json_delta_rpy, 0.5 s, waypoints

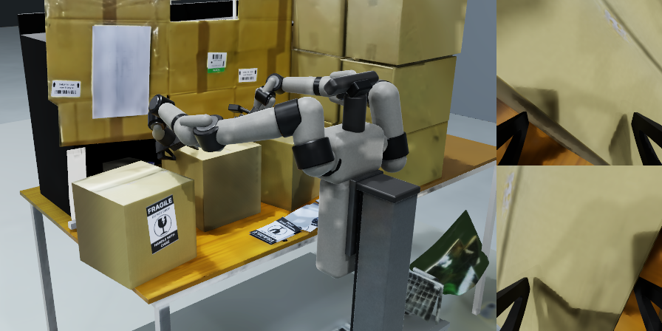R 559 -71 252, 23 54 -81, 32 -83 -46, 90. L 585 139 254, 8 -73 -68, -71 -52 47, 90. Camera -981 1166 885, 72 -60 -34, -64 -77 0

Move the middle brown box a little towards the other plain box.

{"right": {"position": {"x": -1.0, "y": -9.2, "z": -0.1}, "rotation": {"roll": -1.0, "pitch": 0.5, "yaw": -1.0}, "grip": 0.99}, "left": {"position": {"x": -0.3, "y": 6.3, "z": -2.5}, "rotation": {"roll": 1.4, "pitch": 0.1, "yaw": 1.0}, "grip": 0.99}}
